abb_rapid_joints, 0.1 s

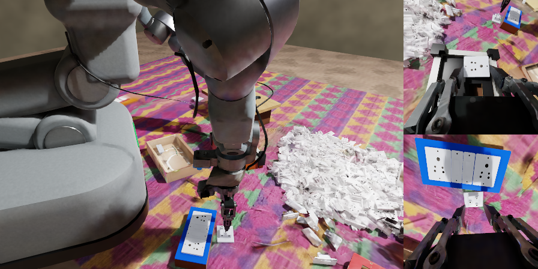R joints -15 28 -79 100 -49 6 -42, 235 -314 54, 0 0 -100, 34 94 0, 44. L joints 23 -68 41 -47 -17 -3 59, 410 -8 68, -19 -70 -69, -98 10 17, 57. Camera -5 -793 663, 28 81 -51, 95 -32 0
T_ROB_R: MoveAbsJ [-15.0,27.8,-78.9,99.8,-48.8,6.1,-41.8], vmax, fine, tool0;
T_ROB_R: g_MoveTo 44.1;
T_ROB_L: MoveAbsJ [23.3,-67.5,41.0,-47.3,-16.9,-3.4,59.4], vmax, fine, tool0;
T_ROB_L: g_MoveTo 57.5;

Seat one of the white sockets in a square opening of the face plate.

T_ROB_R: g_MoveTo 44.9;
T_ROB_L: MoveAbsJ [23.4,-67.2,40.9,-47.4,-17.0,-3.5,59.5], vmax, fine, tool0;
T_ROB_L: g_MoveTo 15.9;
